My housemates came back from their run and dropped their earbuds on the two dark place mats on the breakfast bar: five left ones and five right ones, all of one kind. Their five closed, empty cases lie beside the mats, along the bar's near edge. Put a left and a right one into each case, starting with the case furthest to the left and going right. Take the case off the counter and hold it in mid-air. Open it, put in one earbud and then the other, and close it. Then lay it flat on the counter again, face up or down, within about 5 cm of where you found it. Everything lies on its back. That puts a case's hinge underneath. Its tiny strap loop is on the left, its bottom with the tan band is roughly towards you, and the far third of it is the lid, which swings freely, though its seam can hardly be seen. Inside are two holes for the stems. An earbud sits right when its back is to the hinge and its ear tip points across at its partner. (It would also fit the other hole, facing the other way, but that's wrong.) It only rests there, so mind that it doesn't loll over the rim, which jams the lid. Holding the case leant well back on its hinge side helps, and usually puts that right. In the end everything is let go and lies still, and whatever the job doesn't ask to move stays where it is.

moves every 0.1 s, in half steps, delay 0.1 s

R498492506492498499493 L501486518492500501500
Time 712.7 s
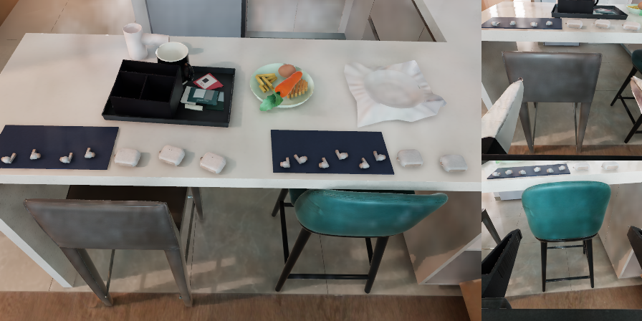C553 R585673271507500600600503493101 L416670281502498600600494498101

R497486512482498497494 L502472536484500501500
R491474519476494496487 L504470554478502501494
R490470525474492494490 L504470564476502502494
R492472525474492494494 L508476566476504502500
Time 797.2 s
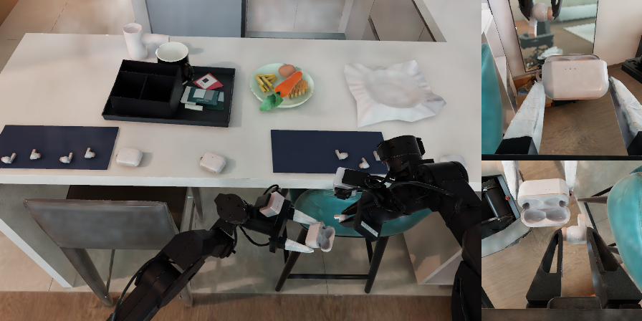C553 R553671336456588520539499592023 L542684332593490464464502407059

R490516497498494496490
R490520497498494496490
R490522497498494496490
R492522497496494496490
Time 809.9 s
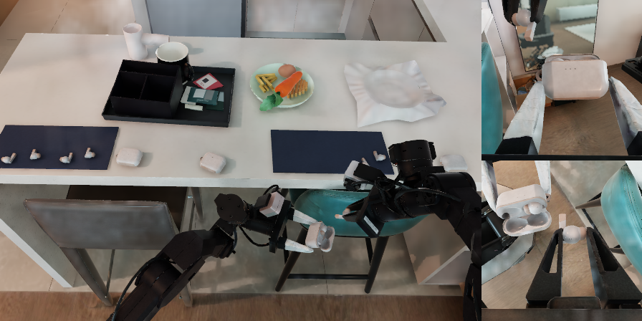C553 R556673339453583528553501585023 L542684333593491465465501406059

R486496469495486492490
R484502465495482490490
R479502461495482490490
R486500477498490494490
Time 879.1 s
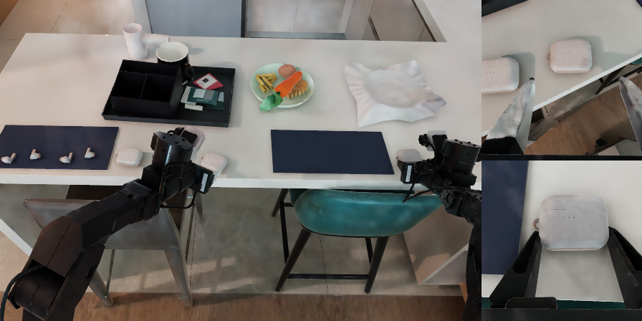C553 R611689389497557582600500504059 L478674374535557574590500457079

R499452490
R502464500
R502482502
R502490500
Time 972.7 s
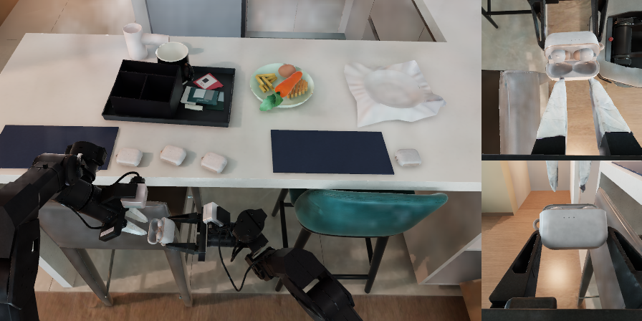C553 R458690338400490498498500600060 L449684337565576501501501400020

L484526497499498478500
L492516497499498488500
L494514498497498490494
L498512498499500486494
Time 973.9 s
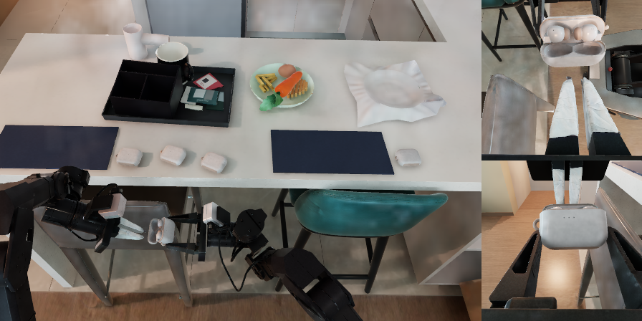C553 R458690338400490498498500600060 L446692337583556501501500400008

L506504500
L514508499
L520512499
L524512496
L518502497
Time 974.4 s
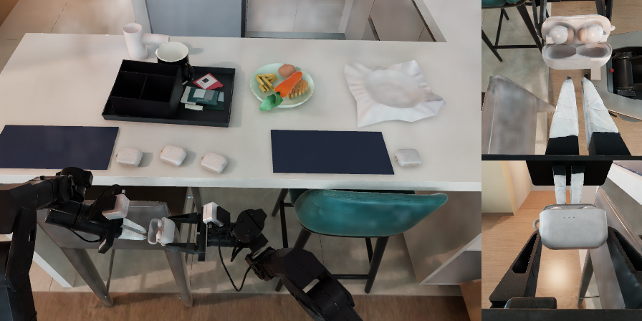C553 R458690338400490498498500600060 L448694338583556502502500400008

L512490495
L500482500
L494478500
L494476502
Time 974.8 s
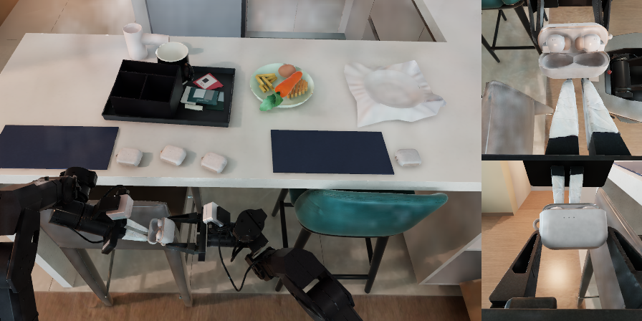C553 R458690338401490498498500600060 L450692337583556500501499400008

L498476502
L502476502
L508478501
L512480501
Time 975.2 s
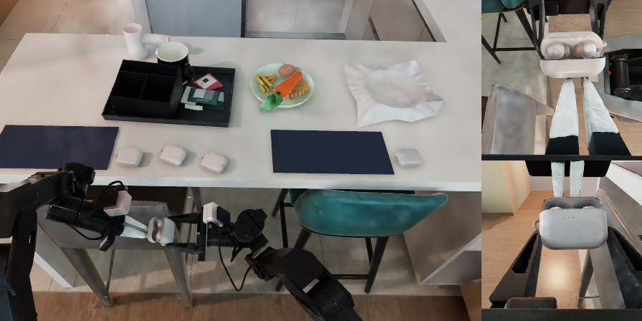C553 R458690338401490498498500600060 L449689337583556501501499400008

L514480501
L516482501
L518486501
L516490501
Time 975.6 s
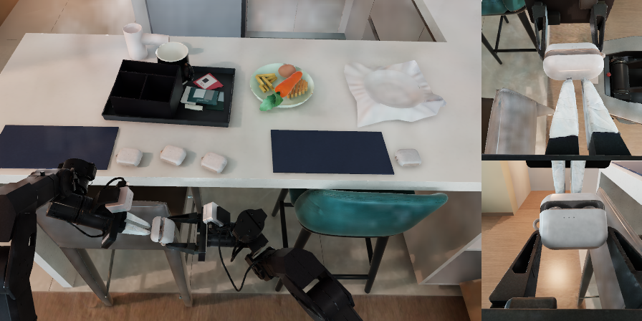C553 R458690338400490498498500600060 L451686338583556501502499400008

L514490499
L512494499
L512500499
L504496498
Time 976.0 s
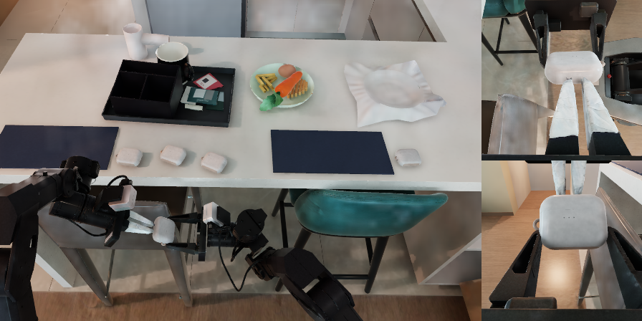C553 R459690338400490498498500600060 L453685338583556502502500400008

L498490496
L494476496
L492466503
L494474504
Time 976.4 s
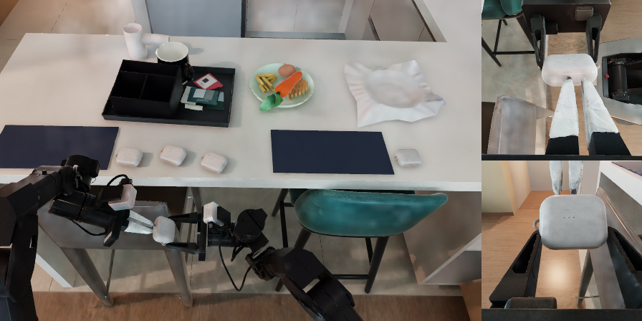C553 R459690338400490498498500600060 L453683337583556500501499400008

L496488502
hold
hold
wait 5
R527492508500506496490 L490494499498498500511
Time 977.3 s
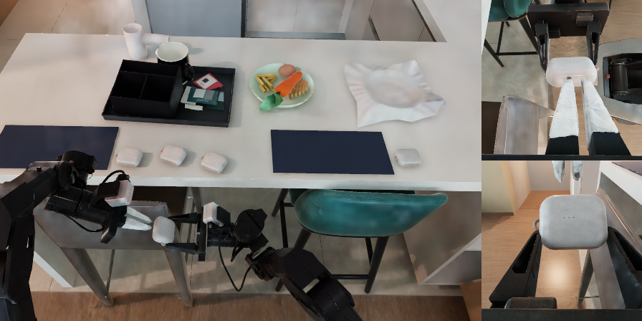C553 R458690338400490498498500600060 L453680337583556501501500400008

R551484519500514494490 L482488495498498500511
R570474525500518494490 L476484496500498500525
R582470533500522494490 L476482496502500502520
R578476529499520492490 L478484495500500502510
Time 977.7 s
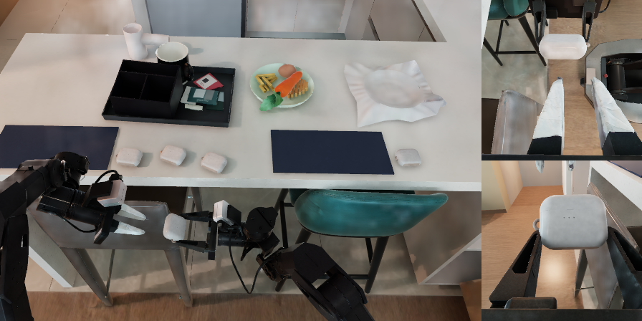C553 R467688340400494506506501600060 L449678336583556501502499400031

R576480523499518492490 L478482497500500500520
R578482523499520492490 L476484498500500500519
R578484523497520492490 L476486498500498502510
R578484523497520492490 L476488496500498502519
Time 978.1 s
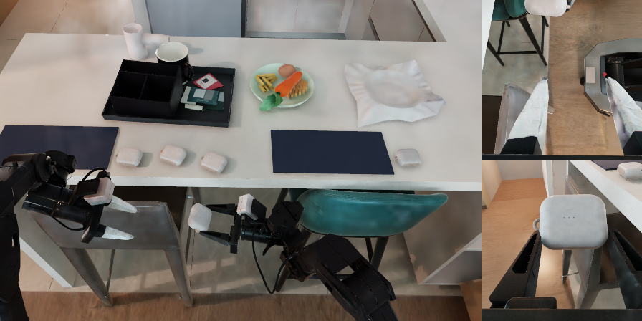C553 R480685344402500518518500598060 L445675335583555501501500400054

R580486523497520492490 L476486496500500500519
R578488521497518492490 L476486496500500500511
R578488521497520492490 L474486498500500502520
R580488521497520492490 L474488496498500502518
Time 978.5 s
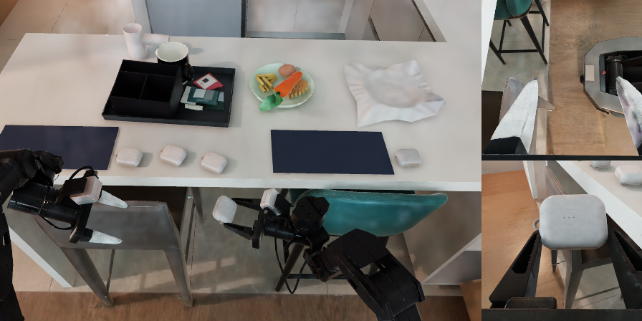C553 R496683349405506532532500595060 L440671333583555501501500400081

R577490519497518492490 L476488498498498502510
R580490521496520494490 L482492497498498500511
R582492521496520494490 L486494497500500500510
R579492519495520492490 L488494499500500500505
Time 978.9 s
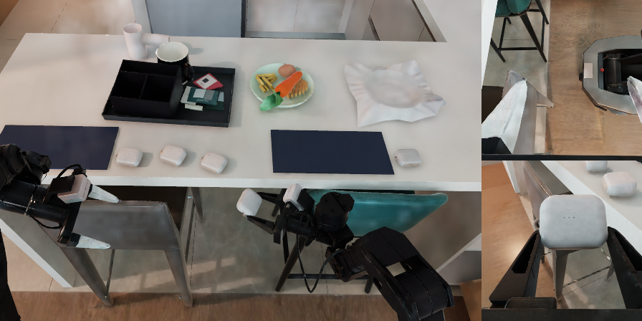C553 R510682352410512543543500590060 L436669332583555502502500400099

R579492519495520492490 L492498501
R579490517495520492490 L496502502
R579492517496520494490
R579492517496520494490
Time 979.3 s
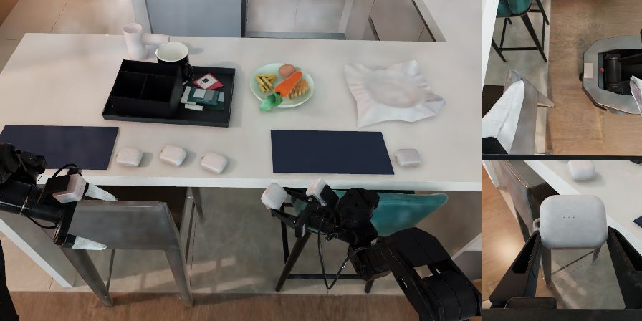C553 R522681355417517553553500585060 L435668332583555502502500400100

R581494517495520492490
R579492517496518494490
R579492517496518494490
R581494517496520494490
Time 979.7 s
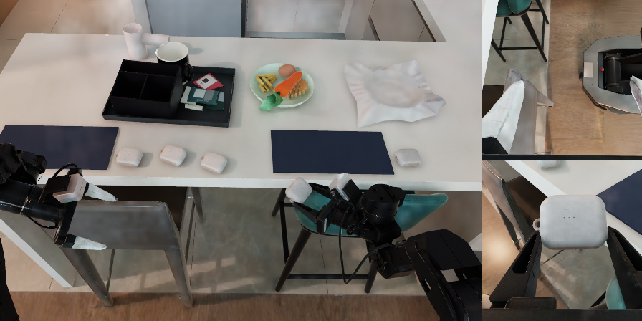C553 R537680358424522562563500578060 L435669333583555502502500400100

R579494517494520494490
R579494517494520494490
R581492517496520494490
R579490517496520494490
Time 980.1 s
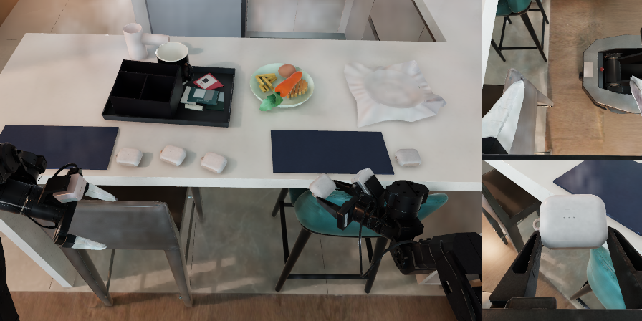C553 R551680361434529569572501569060 L435669333583556502502500400100

R579492519496520496490
R579492519496518496490
R579494517496518494490
R581492517494520494490
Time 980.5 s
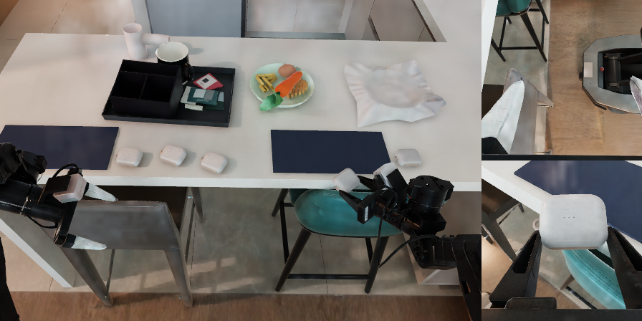C553 R567679365445534576581500558060 L435669333583556502502500400100

R581492517494520496490
R579492517496520496490
R581494517494520496490
R581496517494518496490
